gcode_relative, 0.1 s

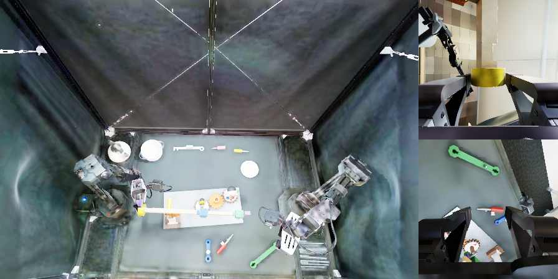R -173 -273 276, -20 23 -95, -84 46 29, 44. L -62 278 246, -80 -37 47, 52 -5 85, 45. Camera -232 12 1256, 45 -1 -90, 1 -100 2

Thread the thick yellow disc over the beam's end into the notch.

T1 G91 G1 X0.0 Y0.0 Z0.0 A0.0 B0.0 C0.0 S44.2
T2 G91 G1 X-0.3 Y-2.9 Z-0.4 A0.0 B0.0 C0.0 S37.4
